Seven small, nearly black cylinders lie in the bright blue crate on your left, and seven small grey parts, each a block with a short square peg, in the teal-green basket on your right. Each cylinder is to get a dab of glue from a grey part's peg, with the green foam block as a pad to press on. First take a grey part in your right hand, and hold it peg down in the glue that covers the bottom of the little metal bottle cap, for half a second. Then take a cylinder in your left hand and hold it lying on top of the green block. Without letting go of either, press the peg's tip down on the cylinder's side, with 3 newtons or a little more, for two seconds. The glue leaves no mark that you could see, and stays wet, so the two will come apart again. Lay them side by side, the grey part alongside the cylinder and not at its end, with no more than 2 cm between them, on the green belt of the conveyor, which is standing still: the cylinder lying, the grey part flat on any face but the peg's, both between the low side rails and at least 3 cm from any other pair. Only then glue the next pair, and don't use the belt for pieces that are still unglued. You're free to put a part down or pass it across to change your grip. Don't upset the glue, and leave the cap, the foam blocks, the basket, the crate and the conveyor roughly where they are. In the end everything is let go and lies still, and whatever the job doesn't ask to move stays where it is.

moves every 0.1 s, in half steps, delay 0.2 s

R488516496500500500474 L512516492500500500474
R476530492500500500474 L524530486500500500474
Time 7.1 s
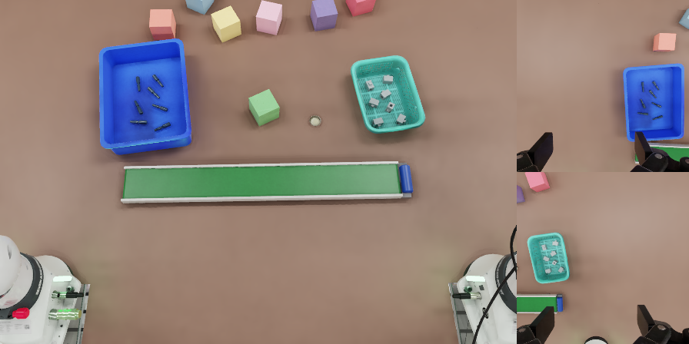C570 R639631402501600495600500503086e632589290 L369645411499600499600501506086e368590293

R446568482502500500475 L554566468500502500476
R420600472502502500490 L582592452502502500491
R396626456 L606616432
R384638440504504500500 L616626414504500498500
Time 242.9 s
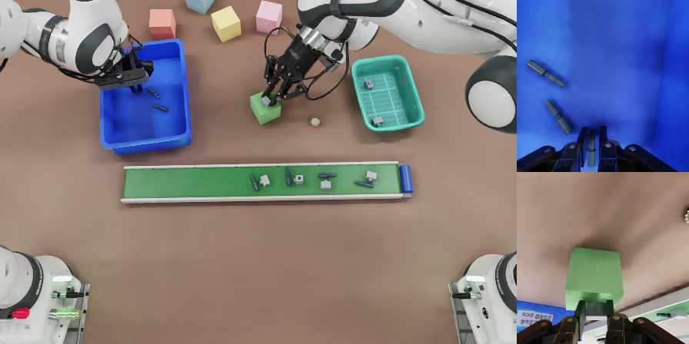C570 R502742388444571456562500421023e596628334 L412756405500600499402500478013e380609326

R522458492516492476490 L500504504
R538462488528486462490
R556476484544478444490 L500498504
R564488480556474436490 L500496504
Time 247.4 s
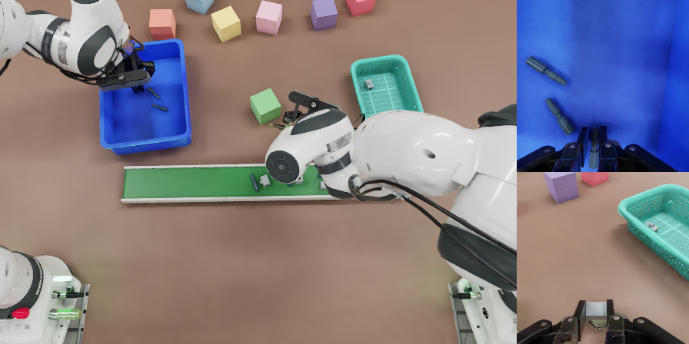C570 R534752381528570565592500460023e571616287 L412757406500600500402500478013e381610327

R504502496
R502502496
hold
hold
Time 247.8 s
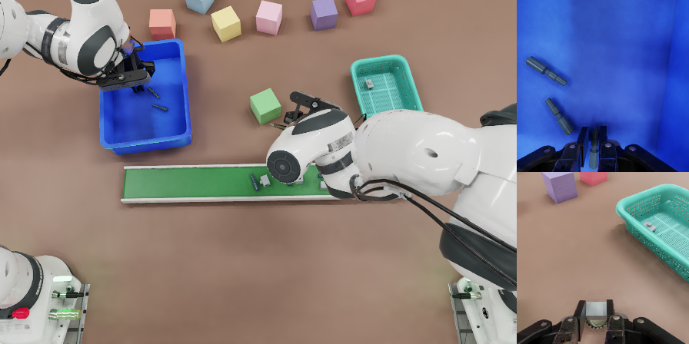C570 R535752380528570565592500460023e571616286 L412757406500600500402500478013e380610327

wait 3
R498502502
R498506502
R498508502
R498510502
R500514502
R500516504
R500518504
R498518506
R498520506
R498520508
R498520508
R498518508
R498518508
R498518508
R498518508
R496516508
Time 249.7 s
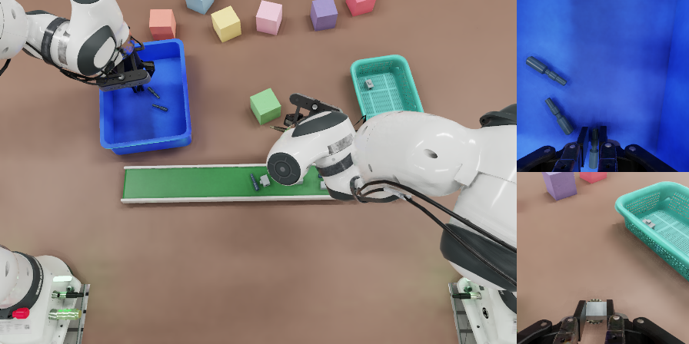C570 R535752379528571565592499460023e571616286 L412757406500600500402500478013e380610327

R494514508
R494514508
R494514508
R496514506
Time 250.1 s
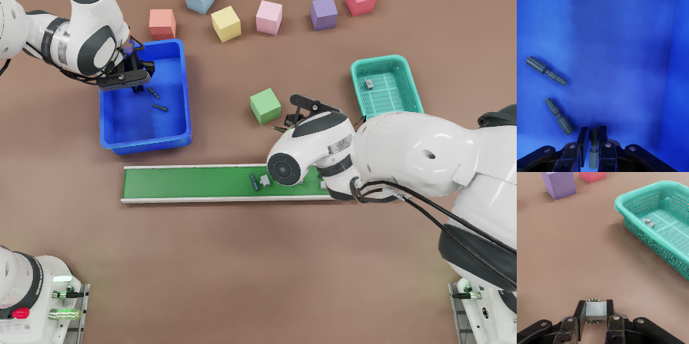C570 R535753379529571565592499460023e571616286 L412757406500600500402500478013e380610327

R496514504
R498514504
R498514502
R498510502
R498508502
R498494502
R498482502
R498470502
R498458502
R498458504
R498458504
R500472502
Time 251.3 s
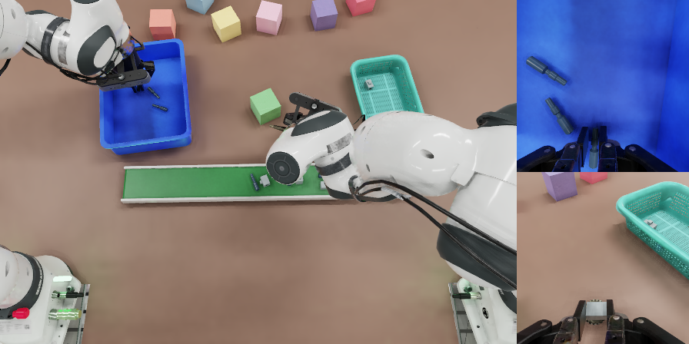C570 R534752380528570565592500460023e571616287 L412757406500600500402500478013e380610327

R502484502
R502494502
R502502502
hold
hold
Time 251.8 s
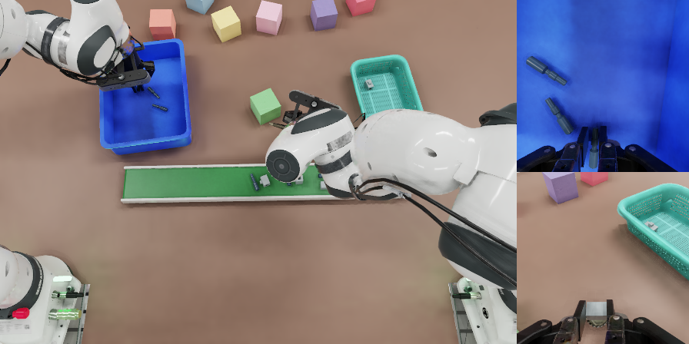C570 R534752381528570565592501460023e571616287 L412757406500600500402500478013e380610327

hold
R496494500
R496494500
R498494500
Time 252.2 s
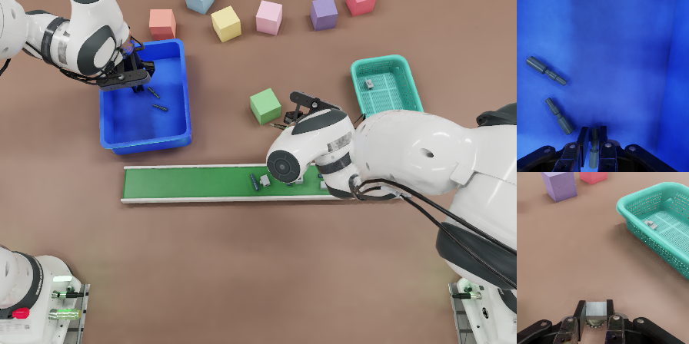C570 R535753381528570565592500460023e570617287 L412757406500600500402500478013e380610327

R498494500
R500494500
R500496498
R502496498
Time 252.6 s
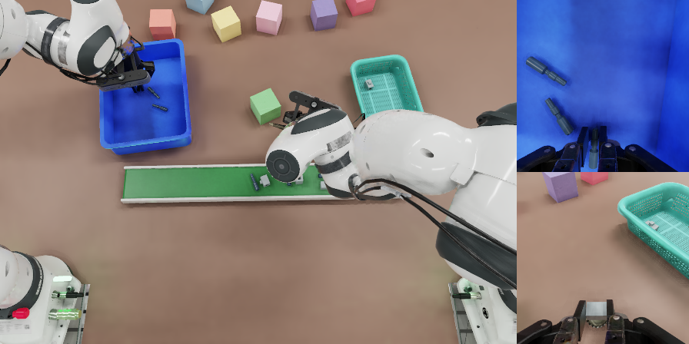C570 R534752381528570565592500460023e570617287 L412757406500600500402500478013e380610327

R504496498
R504496498
R502496498
R502496498
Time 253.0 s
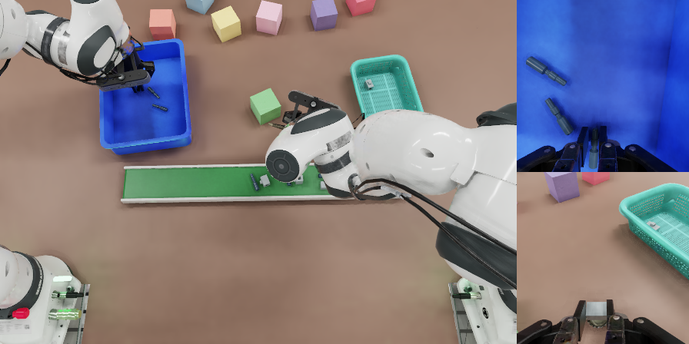C570 R534752381528570565592500461023e570617287 L412757406500600500402500478013e380610327

R502496498
R502496498
R502496498
R502498498
R502498498
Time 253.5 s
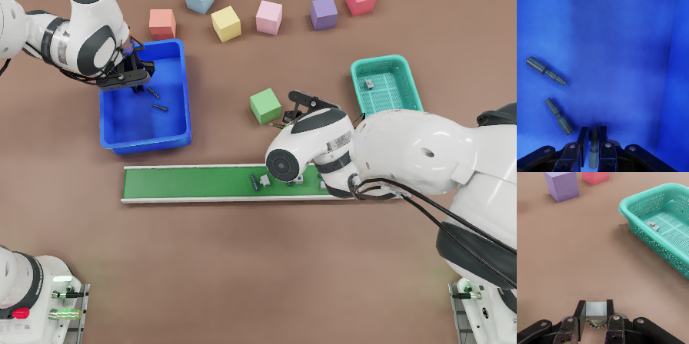C570 R534752381528571565592500460023e571617287 L412757406500600500402500478013e380610327

R504500498
R504500498
R504500498
R504500498
R502500498
R502500496
R502502496
R502502496
R502504496
R500506496
R500508496
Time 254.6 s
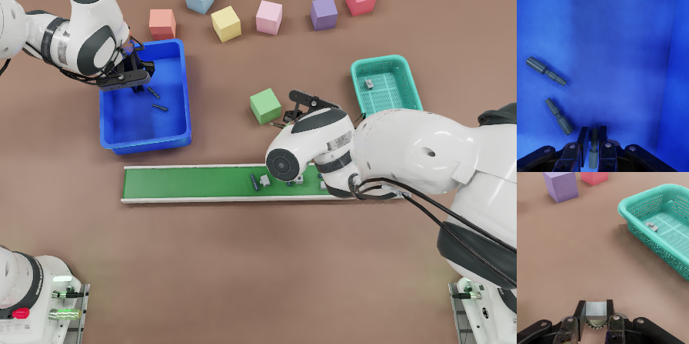C570 R534752381528571565592500460023e571616287 L412757406500600500402500478013e380610327

R498510498
R498512498
R498514500
R498516500
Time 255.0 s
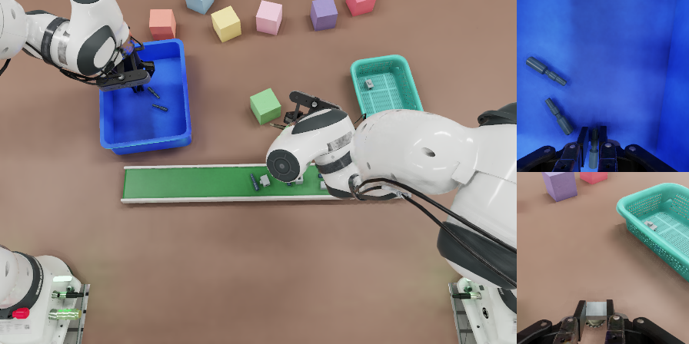C570 R535752381529571565592499460023e571616287 L412757406500600500402500478013e380610327

R496516502
R496516502
R494514504
R494514504
R494514504
R494514504
R494514504
R494514504
R494514504
R494514504
R494514504
R494510504
R494508504
R494494504
R494482504
R494470504
R496458504
R496458504
R498460504
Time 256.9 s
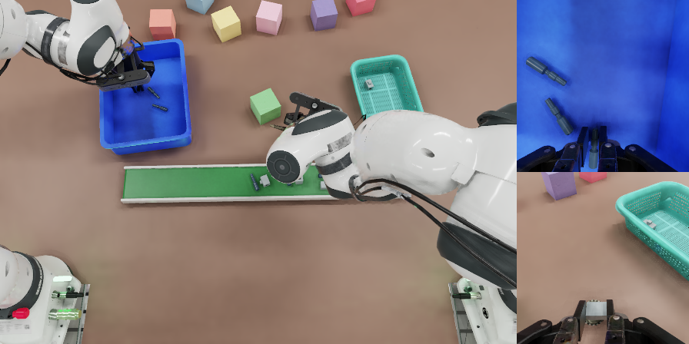C570 R535753380529571565592499460023e571616287 L412757406500600500402500478013e380610327

R500472504
R502486504500500496490
R502496502
R502504502
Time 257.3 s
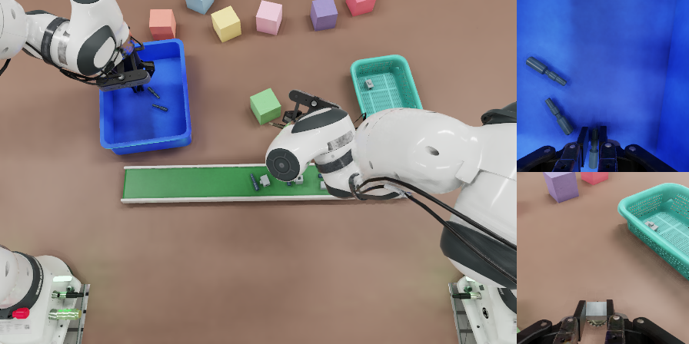C570 R534751381528571565592501460023e571616287 L412757406500600500402500478013e380610327

R502504504
R502502504
R500498506
R498494506
R496494506
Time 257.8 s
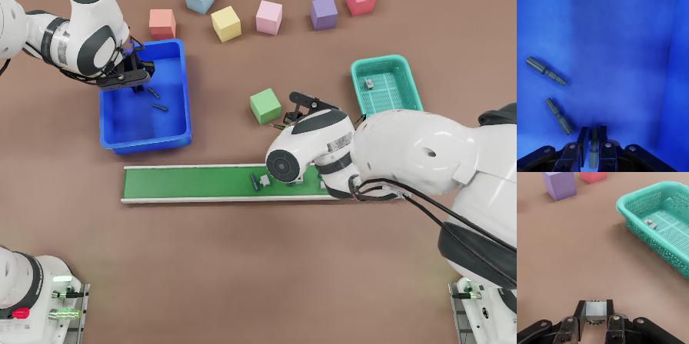C570 R535753380529571564592500460023e571616287 L412757406500600500402500478013e380610327

R496492506
R498494506
R498494506
R500496504
R502498504
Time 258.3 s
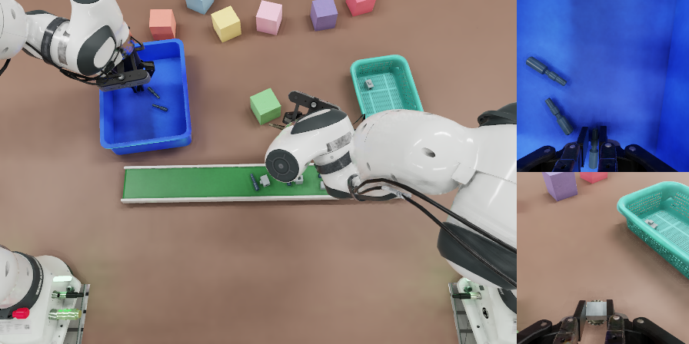C570 R534752380529571564592500460023e571616287 L412757406500600500402500478013e380610327

R502498502
hold
hold
R500502500
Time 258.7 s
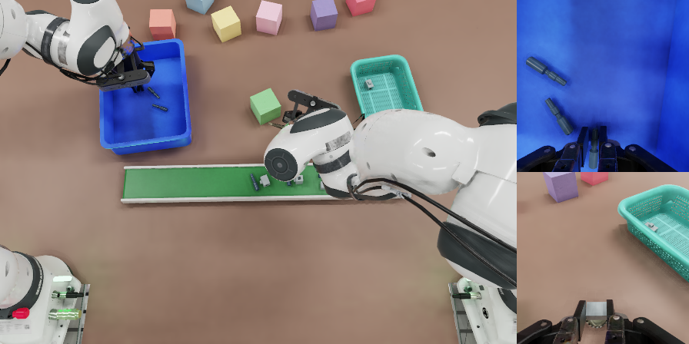C570 R535752381529570565592498460023e571617287 L412757406500600500402500478013e380610327

hold
R500506498500500502490
R500508498
R500510498
R498512498
R498512498
R496514498
R494514498
R494512498
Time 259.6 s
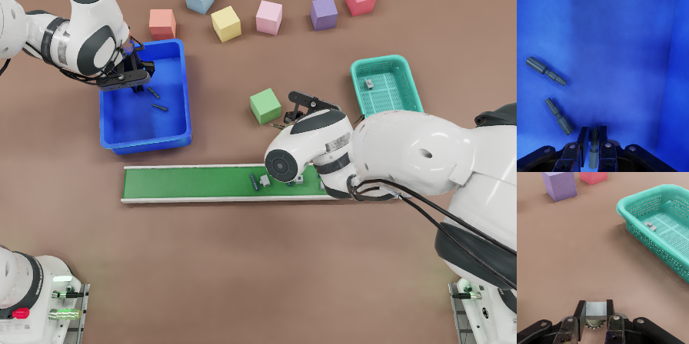C570 R535753381530570565592498460023e570617287 L412757406500600500402500478013e380610327

R494510498500500506490
R494510498500500506490
R494510498500500506490
R496510498500500506490
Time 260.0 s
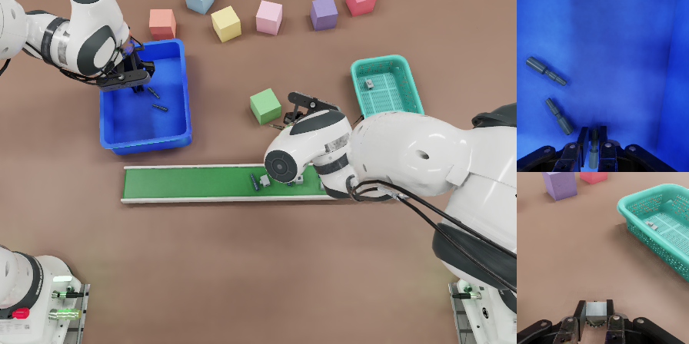C570 R535753381530570565592497460023e570618287 L412757406500600500402500478013e380610327

R498508498
R498508498
R498508496
R498508496
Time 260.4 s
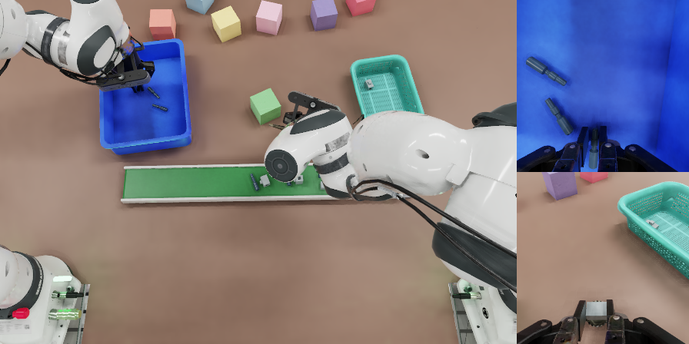C570 R535754381529570565592499460023e570618287 L412757406500600500402500478013e380610327

R498508496
R498508496
R500508496 L500500500500498500486
R500508496 L500500500500498500486
R500508496 L500500500500498500488
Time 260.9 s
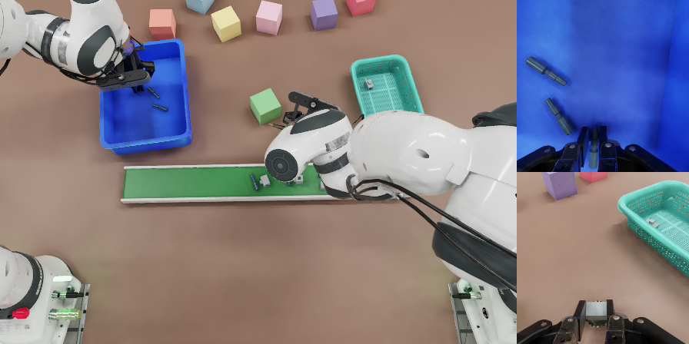C570 R534754381529571565592499460023e570618287 L412757406500600500402500478012e380610327

R500508496 L500500500500498500492
R500508496 L500500500500498500492
R500508496 L500500500500498500492
R500508496
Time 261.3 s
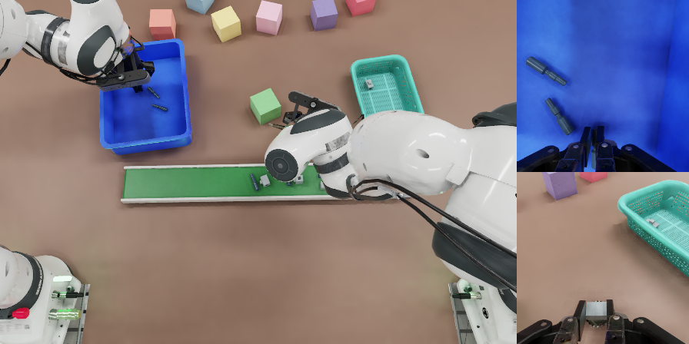C570 R534754381529571565592499460023e570618287 L412757406500600500402500478008e380610327

R500508496
R500508496
R500508496
R500506496
R500504498
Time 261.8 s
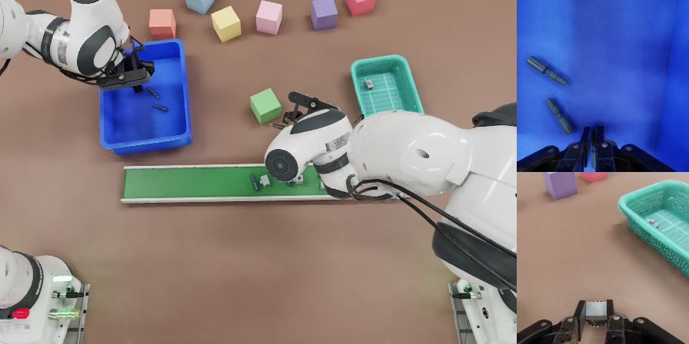C570 R534754381529571565592499460023e570618287 L412757406500600500403500478008e380609327

R500492498
R500480498 L500498500
R502466498 L500490500
R502452498 L500480500
R502444498 L500456498
R504440498 L500436496
R504434494 L514412490498486500492
R506432492500496496490 L530396484496472500492
R494428484500490494490 L564406476496444498492
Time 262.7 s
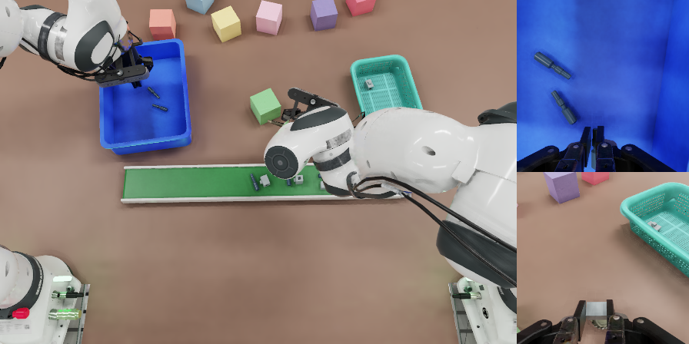C570 R533750382527571565591502459023e571616287 L412750408500600502403500476008e380607323

R482426478502484494490 L592424470494422498492
R462424468502476494490 L616456466494404498492
R450424464504470492490 L626480470494394496492
R442426464504466492490 L628498478494388496492
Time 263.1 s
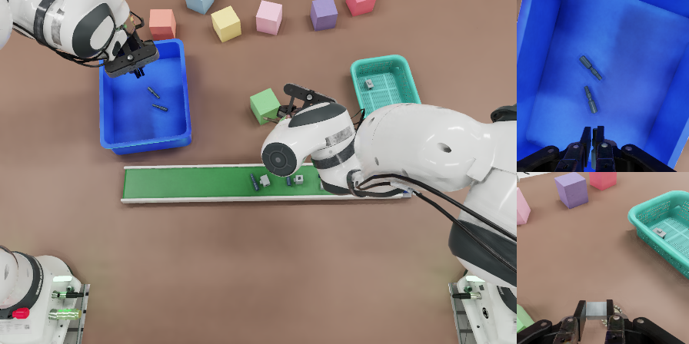C570 R529746381524571566593503463023e573613286 L420738406500600502414501449008e381602317

R438426466506466492490 L626504484494386496492
R434428468506466492490 L624510490492386496492
R430428470506464494490 L626516494492386496492
R430430472506466494490 L630520496494384496492
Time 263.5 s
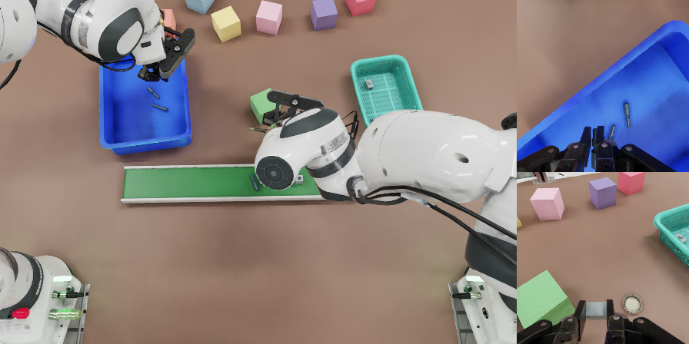C570 R518739376515570570597502477023e575611283 L438734400501600502456503410008e388602314

R432434474506466496490 L632522498494384498492
R442440478504470496490 L634520496494386498492e572546522
R452444480504474496490 L634520496494386498492e574550520
R470452486504480496490 L632520498496386498492
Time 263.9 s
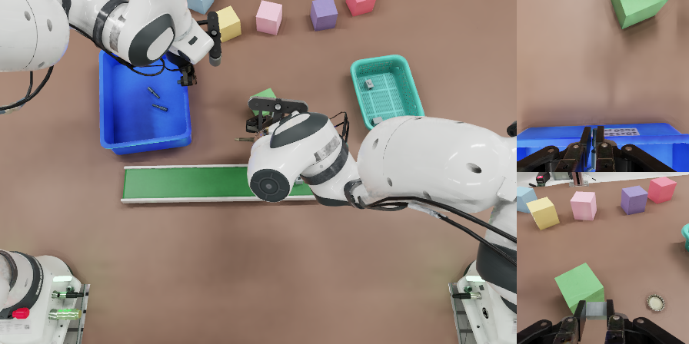C570 R507734372505568573600502492023e577609281 L456734397503600503517503401008e396604313

R482456490504486496490 L630520500496386498492
R492462492504490496490 L630520498496386498492
R498466494504492496490 L634520496496386498492
R500468496504492496490 L630522496496390500492
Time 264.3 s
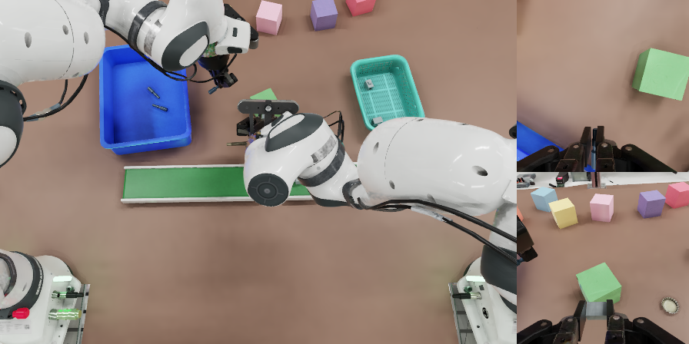C570 R501731371500568573600502499023e577609280 L477734394503600505576501435008e406609313

R502468496502492496490 L626524498498396502492
R502468496502494496490 L606532502498416502492
R502468496502494496490 L586540506498434502492
R504472498502494496490 L558550510498460502492
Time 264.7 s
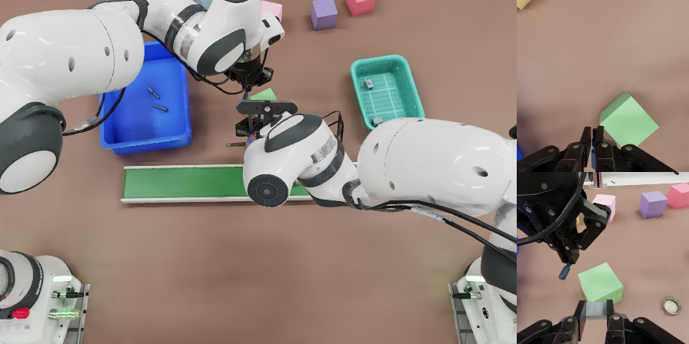C570 R501731371499568574600502500023e577608280 L492734392502600506598500479008e414614311

R508478498 L534554512496478502492
R512496502 L520552510496490502492
R512512506 L514546508496496502492
R508524512 L514540506
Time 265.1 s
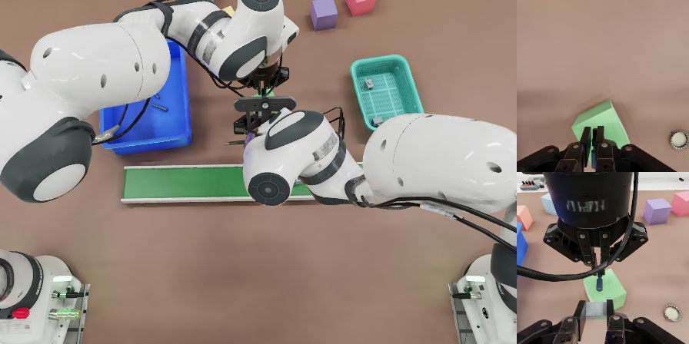C570 R500726371497567574600501503023e579607280 L499739392500600506600500502008e421620312

R504532520 L516536506
R502534522 L516534504
R498538522 L516532504
R494540518 L518530504
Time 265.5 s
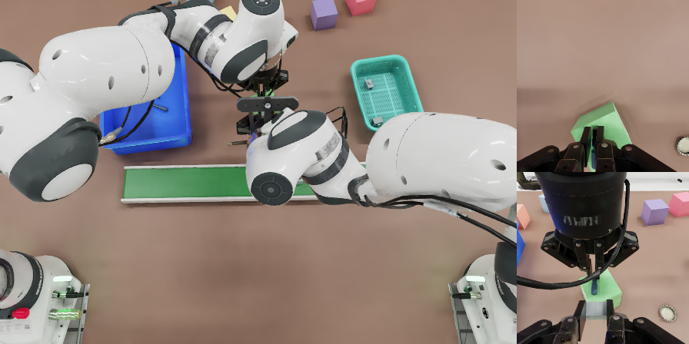C570 R502727371498567574600499503023e579607281 L498741392499600505600501502008e422622312

R490542514 L518528506
R488538512 L518526506
R488532514 L518524506
R486528514 L518524506
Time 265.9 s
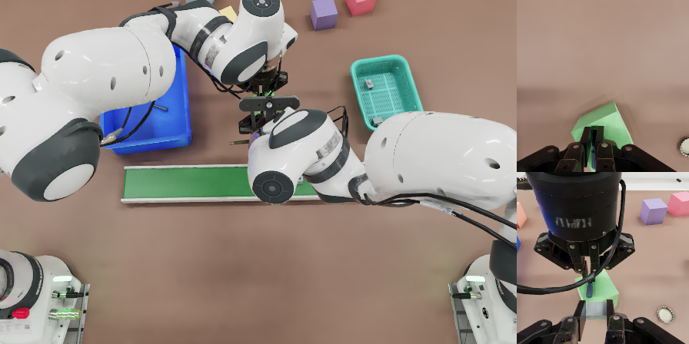C570 R503729372499567574600498503023e579607281 L498742391499600505600501502007e422623313

R486526514 L518522506
R486526514 L514516506
R486526514 L510510504
R486522514 L506512502
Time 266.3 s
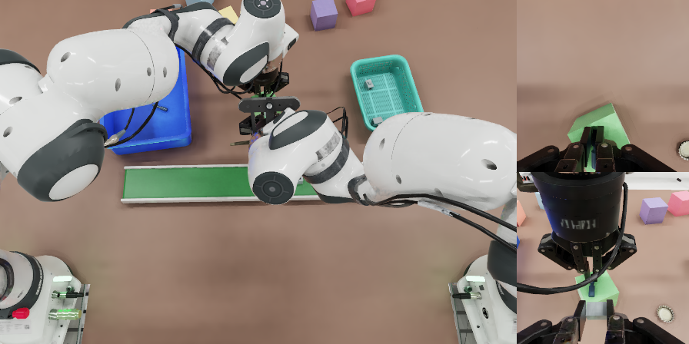C570 R503730372499567574600498503023e578608281 L499744392500600504600500503007e423624313

R486518512 L504512500
R488510508 L502512500
R492502502 L502512500
R498496500 L502512500
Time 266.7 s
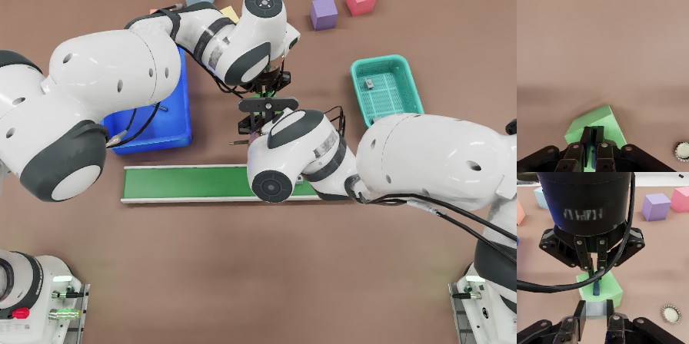C570 R502733373498567574600499503023e576610282 L500744392500600505600500503007e423625313

R502494498 L502512500
R504494496 L500512498
R506494496 L500512498
R506494496 L500512498
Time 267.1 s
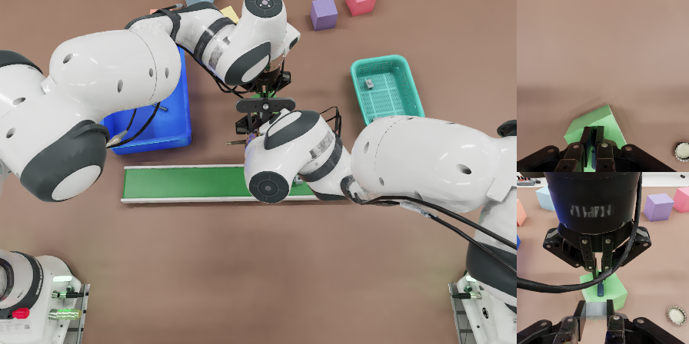C570 R500733374498567574600500503023e575611282 L500744392500600505600500503007e423625313

R506494496 L500512498
R506494496 L500512498
R506494496 L500512498
R506494496 L500512498
R506496496 L500512498
R506498496 L500512498
R508500496 L500512498
R506500498 L500512498
R504500498 L500512498
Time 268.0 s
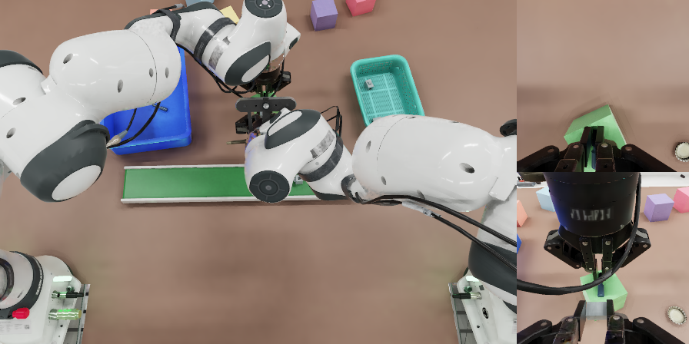C570 R501733374498567574600500503023e575611282 L500744392500600505600500503007e423625313

L500512498
L500512498
L500512498
L500510498
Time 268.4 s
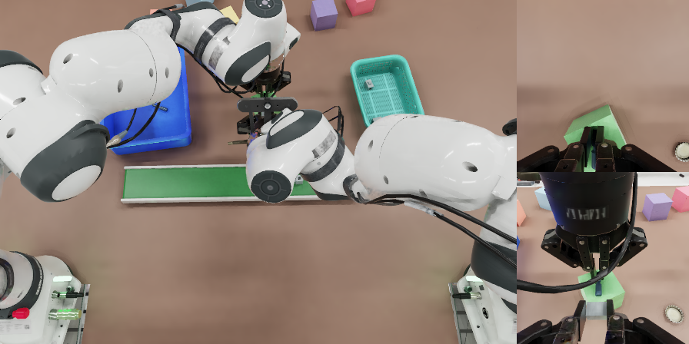C570 R501733374498567574600500503023e576610282 L500744392500600505600500503007e423625313

R498502506 L500510498
R498504512 L500510498
R498508524 L500512498
R498512536 L500510498
R494518546 L500510498
R490522552 L500510498
R482526552 L500510498
R478530552 L500510498
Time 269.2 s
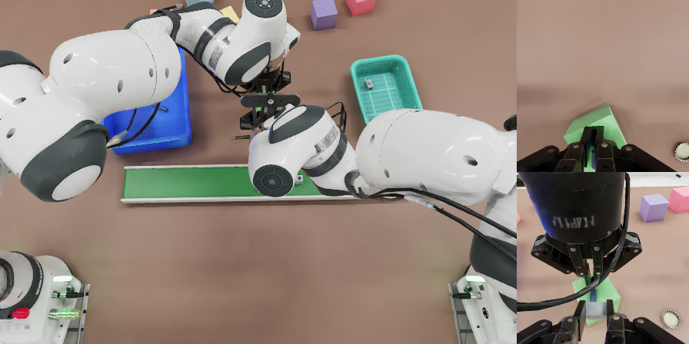C570 R504733377499567574600500501023e576611283 L500744392500600505600500503007e423625313

R476532542 L500510498
R474532534 L500510498
R474530526 L500510498
R476526520 L500510498
